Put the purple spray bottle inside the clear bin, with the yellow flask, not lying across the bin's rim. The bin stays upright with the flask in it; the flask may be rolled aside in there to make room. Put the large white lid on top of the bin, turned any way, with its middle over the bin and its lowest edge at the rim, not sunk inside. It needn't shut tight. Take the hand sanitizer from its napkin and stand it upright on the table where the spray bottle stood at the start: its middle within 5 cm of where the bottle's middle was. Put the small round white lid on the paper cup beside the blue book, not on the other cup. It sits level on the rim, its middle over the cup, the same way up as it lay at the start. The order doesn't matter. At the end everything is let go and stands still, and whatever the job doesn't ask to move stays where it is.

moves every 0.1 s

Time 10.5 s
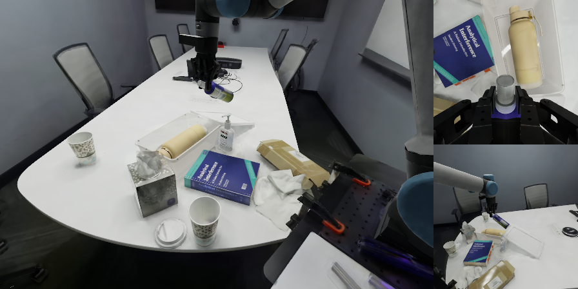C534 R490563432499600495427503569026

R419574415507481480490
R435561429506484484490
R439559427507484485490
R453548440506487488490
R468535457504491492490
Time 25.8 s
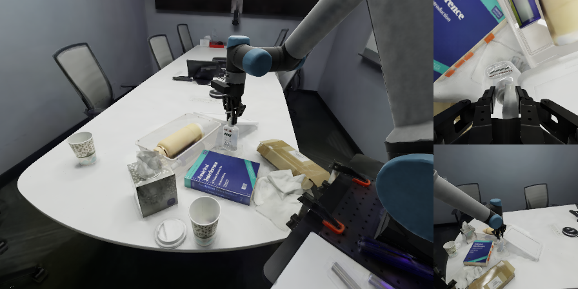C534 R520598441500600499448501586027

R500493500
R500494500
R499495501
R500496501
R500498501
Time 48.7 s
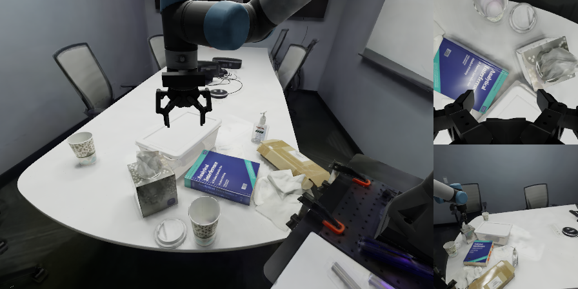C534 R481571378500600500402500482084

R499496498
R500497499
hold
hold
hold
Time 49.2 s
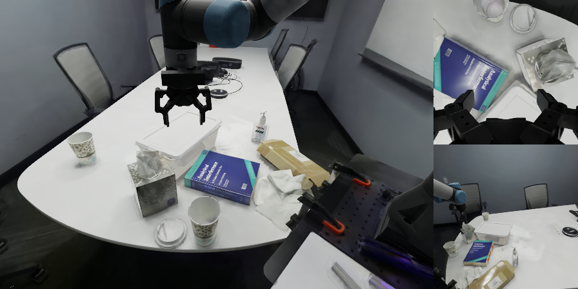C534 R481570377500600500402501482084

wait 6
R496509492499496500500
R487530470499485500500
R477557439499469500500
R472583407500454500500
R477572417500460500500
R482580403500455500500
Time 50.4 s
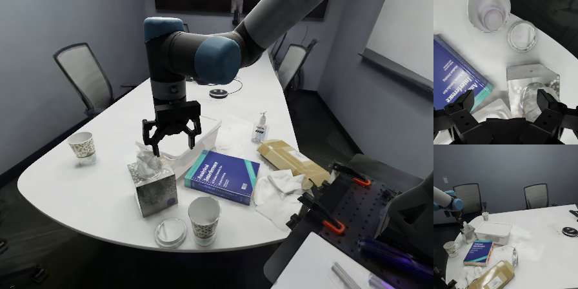C534 R474586361500600500411500454084

R490577403500456500500
R496567414500461500500
R499549436500471500500
R501532459500481500500
R502518477500490500500
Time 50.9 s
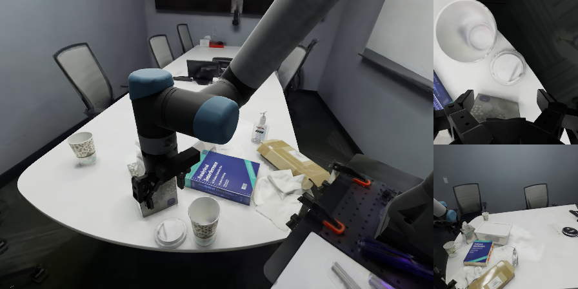C534 R472603339500600500433500426084

R501510488499495499500
R501506493
R501504496
R501502497
hold
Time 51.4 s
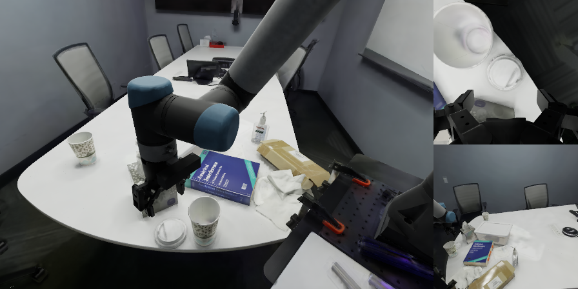C534 R473605337500600500435500424084

hold
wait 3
R497518502
R496560502
R499601501
R502611499
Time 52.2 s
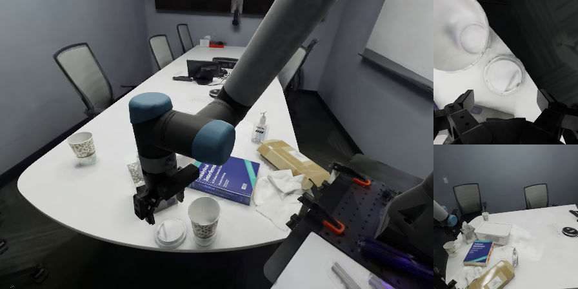C534 R472616337501600499435500424084

R504590499
R505561499
R504534499
R502517500
R501508500
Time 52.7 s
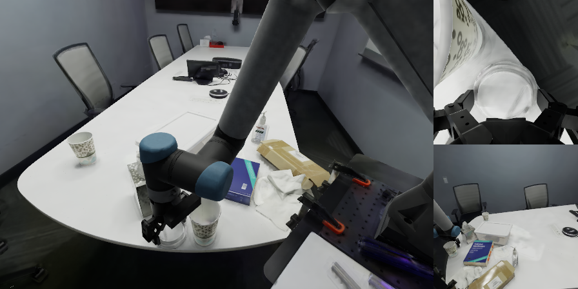C534 R473634336501600499435500424084

R500504500
hold
hold
hold
hold
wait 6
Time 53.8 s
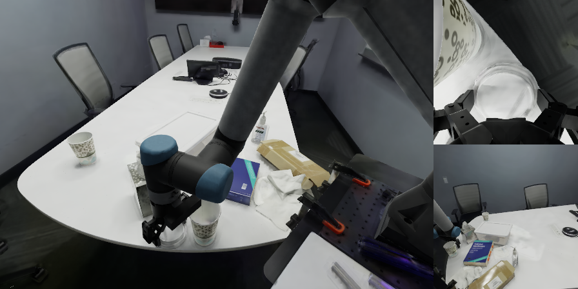C534 R473635336501600499435500424084

R500498501501500501466
R500498501501500501466
R500498501501500501466
hold
R500500500500500500474
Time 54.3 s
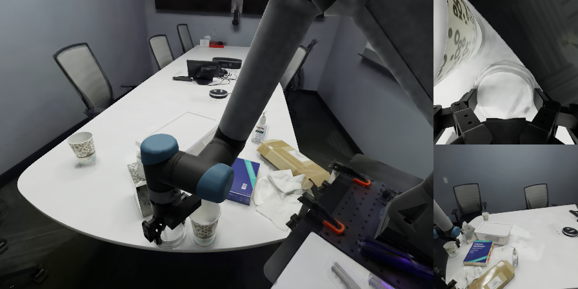C534 R473635337500600500435500424074

R501501499500500500476
R501501499500500499476
R501501499500500499477
R501502499
R501502499
R501502499
R501502499
R501502499
R501502499
R501502499
R500490499
R496459499
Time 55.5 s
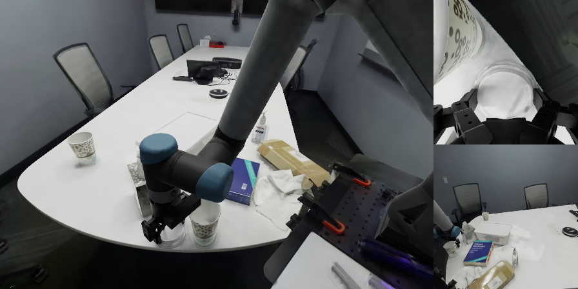C534 R473633337500600501435500424071

R495420497
R497386494499500500482
R503371491499500500488
R505397491499500500495
R508418491
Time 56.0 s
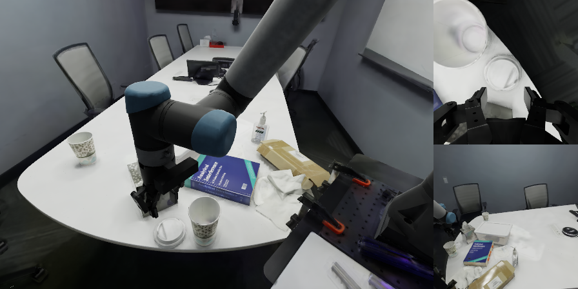C534 R471604336500600500435500424050

R507449493
R505470495
R504485496
R502493497
R502498497
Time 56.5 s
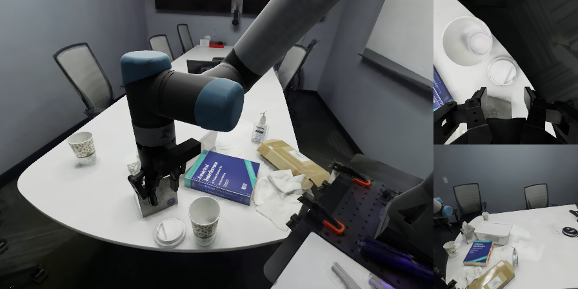C534 R473594335500600500435500424050

R501500498
R501500498
hold
hold
hold
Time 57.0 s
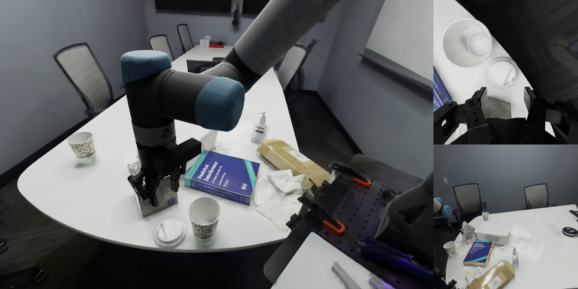C534 R473594334500600500435500424050

hold
hold
R500500501500500500534
R500500501500500500534
R500500500500500500534
R500500500500500500533
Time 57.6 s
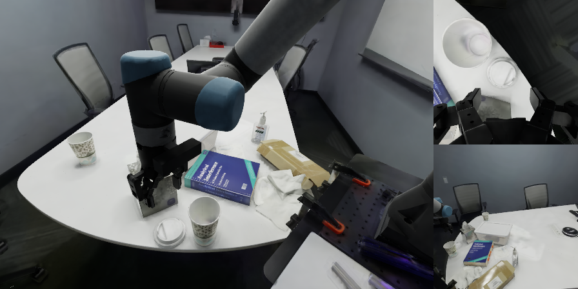C534 R473594334500600500435500424074

R500500500500500500518
hold
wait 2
R500502501500498500500
R499508501500494500500
R497517503500488500500
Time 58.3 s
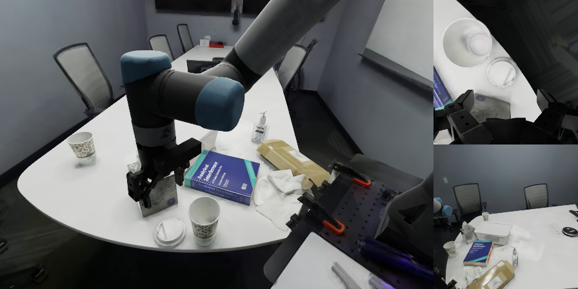C534 R473594334500600500436500423084

R496528504500481500500
R495539505500474500500
R494548506500468500500
R494556506500463500500
R495562506500459500500
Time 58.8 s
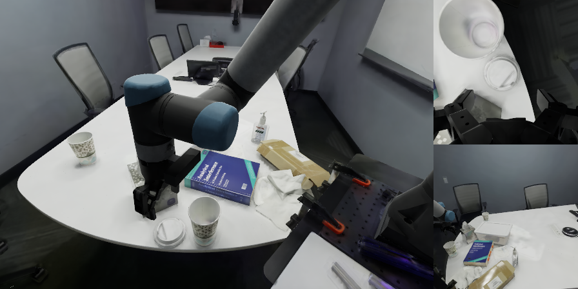C534 R472605335500600500460500409084

R497565506500457500500
R499566505500456500500
R501565504500458500500
R502561504500460500500
R503555503500465500500
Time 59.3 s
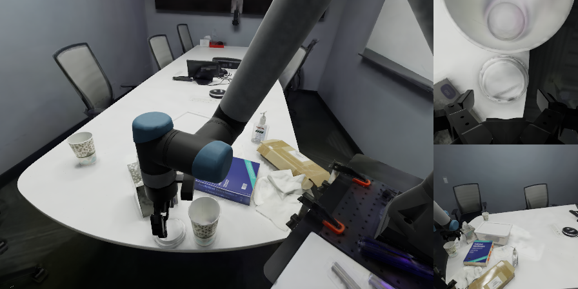C534 R471624336500600499503499400084

R504546502500471500500
R503535501501478500500
R502524501501486500500
R501515501500492500500
R501509501500496500500
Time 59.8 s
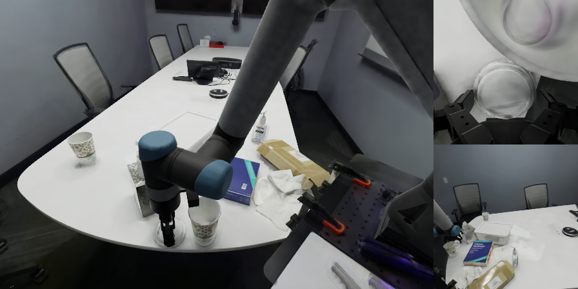C534 R472633337500600500524500403084

R500505501
R500504501
R500503501
R500502501
hold
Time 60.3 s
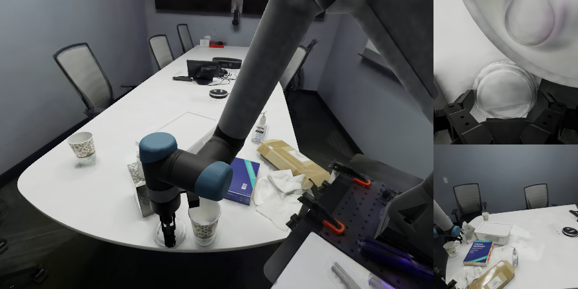C534 R472634337500600500525500403084

hold
hold
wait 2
R500500500500500500466
R500499500500500500466
R500499500500500500466
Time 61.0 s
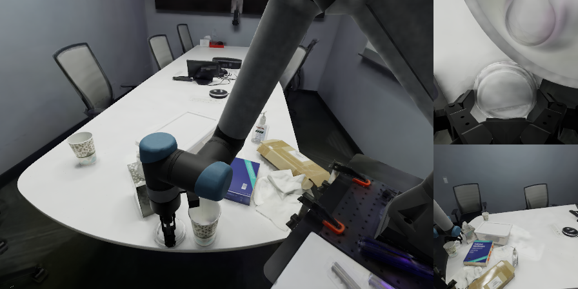C534 R472634337500600500525500403078

hold
R500500500500500500478
R500500500500500500477
R500494500500500500477
R500488500
R500482500
R500481499500500500479
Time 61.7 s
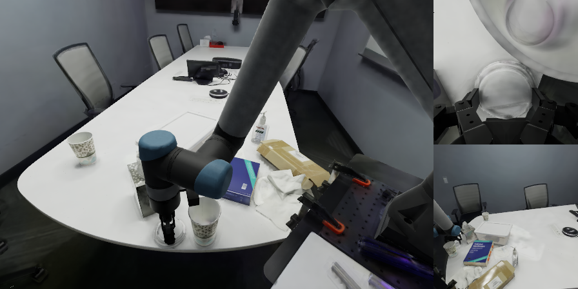C534 R472632337500600500525500403065

R501485499500500500482
R501490499500500500488
R501493499500500500494
R501495499
R501496499
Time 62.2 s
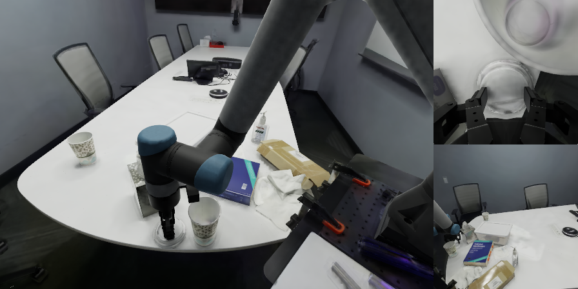C534 R472630337500600500525500403050

R500497500
R500498500
hold
hold
hold
hold
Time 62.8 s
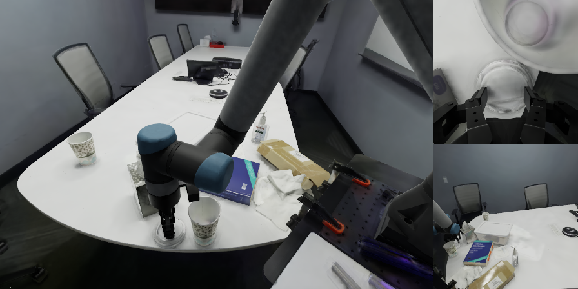C534 R472629337500600500525500403050

R500501500500500500534
R500501500500500500534
R500501500500500500534
R500501500500500500534
R500501500500500500519
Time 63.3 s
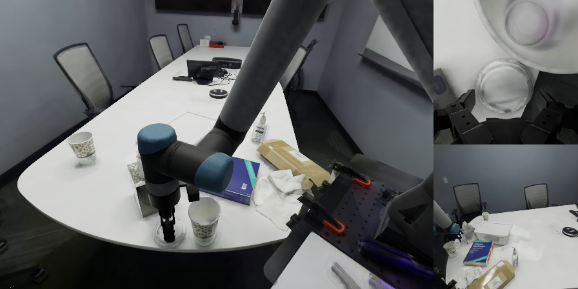C534 R472629337500600500525500403083

hold
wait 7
R495501497500494500500
R491501495500489500500
R487502493500485500500
R488501494500486500500
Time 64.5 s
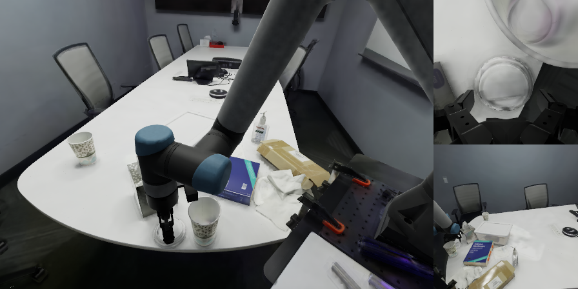C534 R471629336500600500532500405084

R488503493500486500500
R489505493500487500500
R490506493500488500500
R491506493500488500500
R491506494500489500500
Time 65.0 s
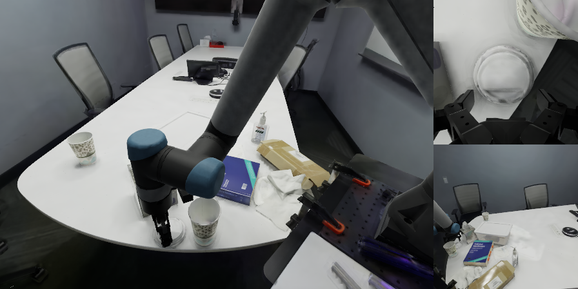C534 R468631334500600500544500410084

R492506494500490500500
R494505496500492500500
R495505496500494500500
R496505497500495499500
R497505497500496500500
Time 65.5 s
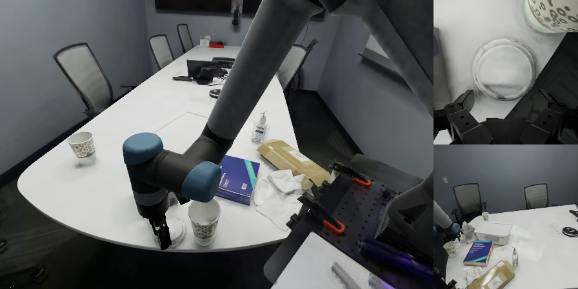C534 R466632333500600500551500414084

R497505497500497500500
R498505497
R498505498500497500500
R498505498
R497504498
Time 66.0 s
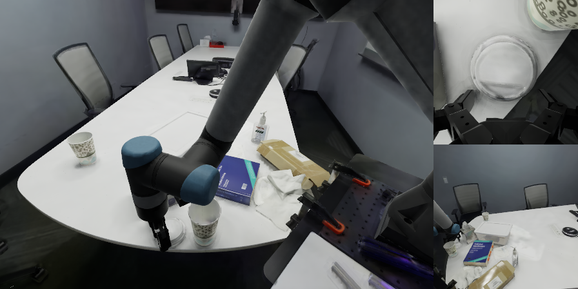C534 R465634332500600500553500415084

R497504498
R497503498501498500500
R498503498
R498503498500498500500
R498503498
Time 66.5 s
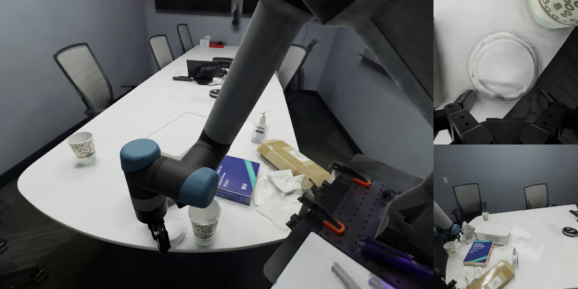C534 R465635332500600500554500416084

R498503499500498500500
R498503499
R498503498500497500500
R498503498
R498502499
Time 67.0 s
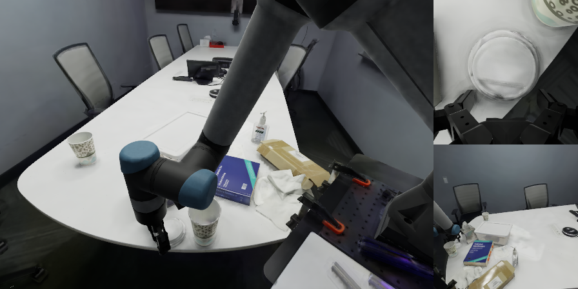C534 R464636331500600500556500417084

R498501499
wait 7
R502501501
R503501502
R503502503
R504502503
R504502503
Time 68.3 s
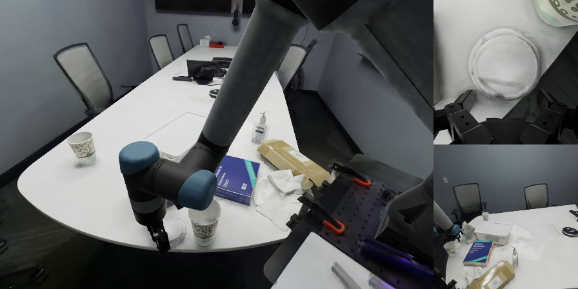C534 R464636331500600500557500418084

R504502503
R505501503
R505501503
R505501503
R505501504
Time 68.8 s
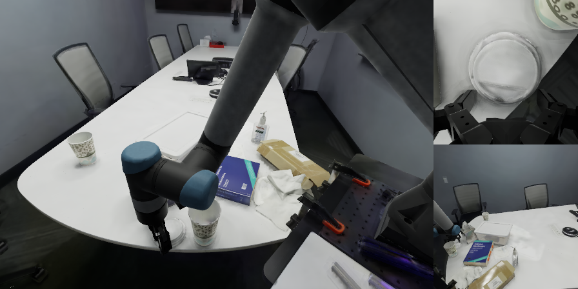C534 R465637332500600500557500418084

R505500504
R505500504
R505500504
R504499503
R503499503
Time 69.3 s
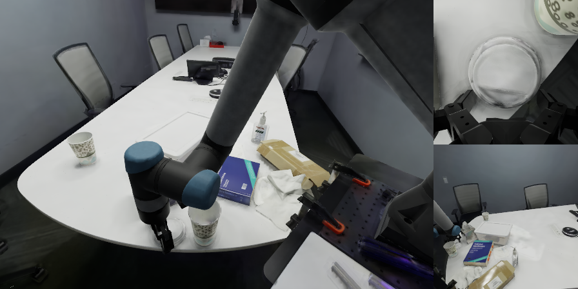C534 R466637333500600500557500418084

R503499502
R502499502
R502499502
R502499502
R502499502
R502499502
R502499502
R502499502
R502499502
R502499502
R502499502
R502499502
R502499502500501500466
R502499502500501500466
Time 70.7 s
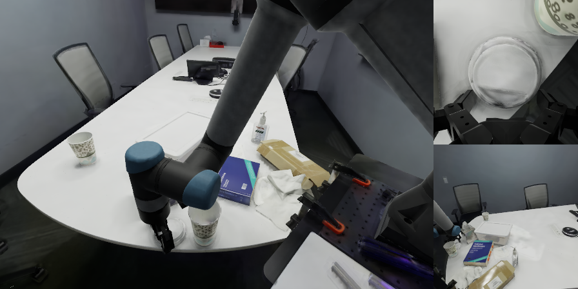C534 R466637333500600500557500418084

R502499502501501500466
R502499502
R505497501500500500469
R505496501501500500469
R504496501501500500469
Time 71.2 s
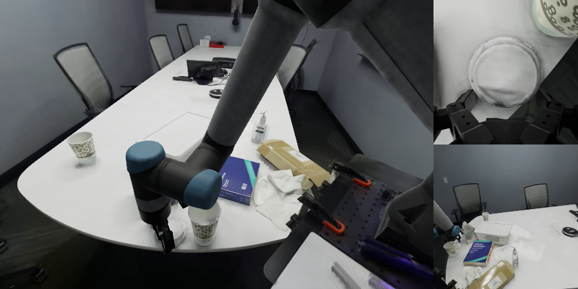C534 R467637333500600500557500418081

R503496502
R501496502
R501496502
R500496502
R500497501
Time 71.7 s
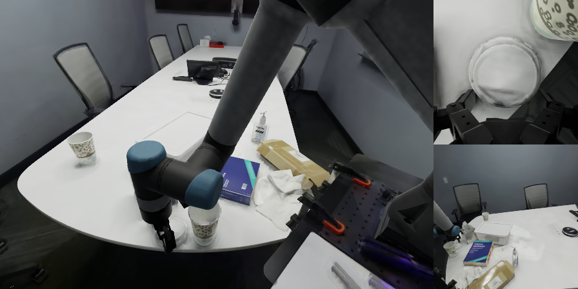C534 R468636333500600500557500418081

R500497501
hold
hold
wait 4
R498489500
R495460500
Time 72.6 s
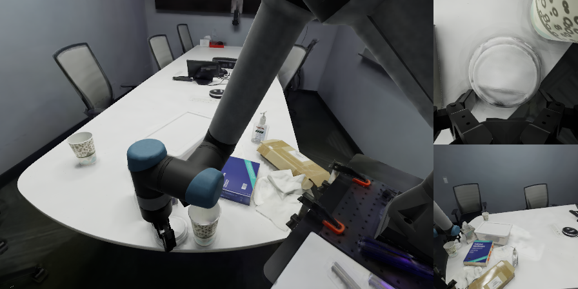C534 R467635333500600501557501418081

R494421498
R496388495
R502374491
R504399491
R507419491
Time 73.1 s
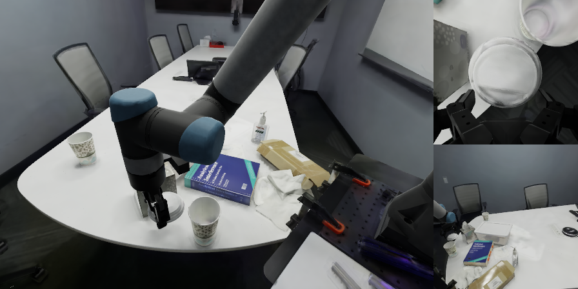C534 R466606332500600501557501418081

R506449493
R505470494
R503484496
R502493497
R501497497
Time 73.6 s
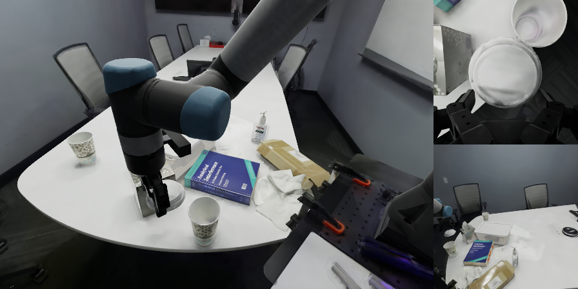C534 R467596331500600501557501418081

R501499498
R501500498
hold
hold
R514509501
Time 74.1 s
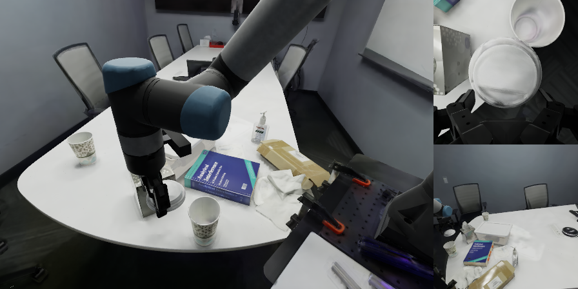C534 R468596331500600501557500418081

R545526503
R577539503
R586540503
R570531502
R547519501
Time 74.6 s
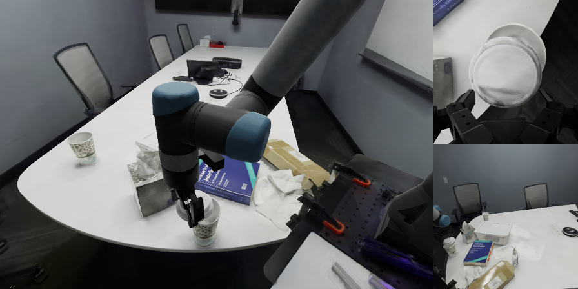C534 R486605331500600500557500418081

R526510501
R512505501
R504502501
hold
R495499501
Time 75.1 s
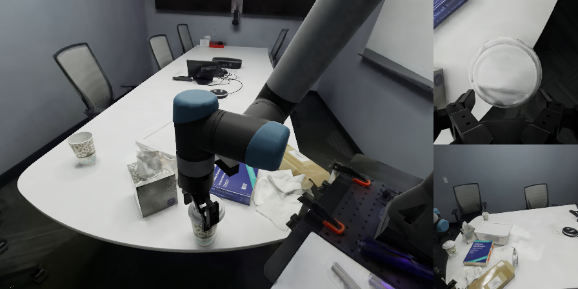C534 R492608331500600501557500418081

R494498501
R495498501
R496499500
R497499499
hold
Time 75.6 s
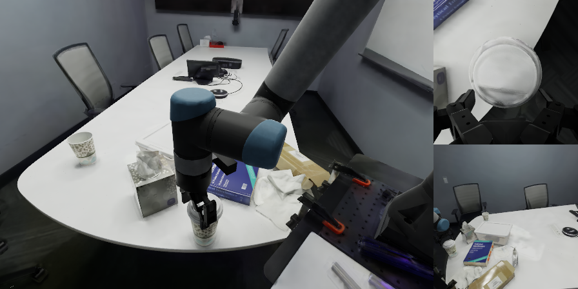C534 R491607331500600501557501418081

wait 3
R502501500
hold
R502502500
R501503500
R501503500
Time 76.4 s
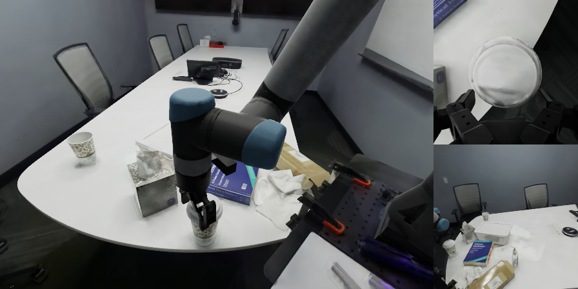C534 R491607331500600501557501418081

R501503501
R501502501
R501502501
hold
R501501500499501500514
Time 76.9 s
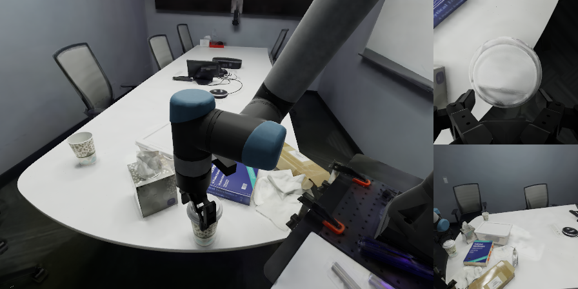C534 R491608331500600501557501418081

hold
hold
hold
hold
hold
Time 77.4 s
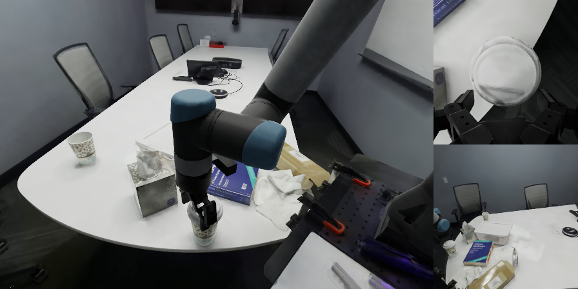C534 R491608331500600500557500418084

hold
R495488498
R487461494
R481433489
R480424487
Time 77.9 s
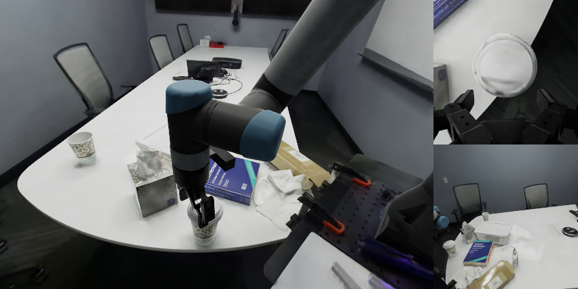C534 R489601330501600499556499417084

R483436489
R489455492
R493473496
R495485498
R496491499
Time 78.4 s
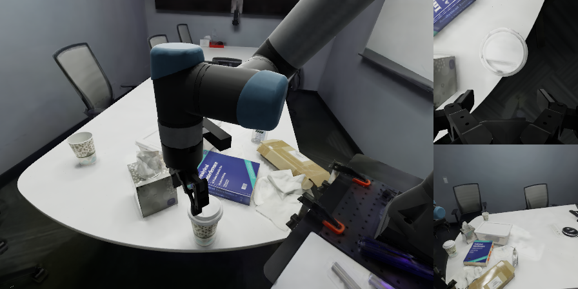C534 R487589328501600499556499417084

R496494500
R496495500
R497497500
R498498500
R500500500
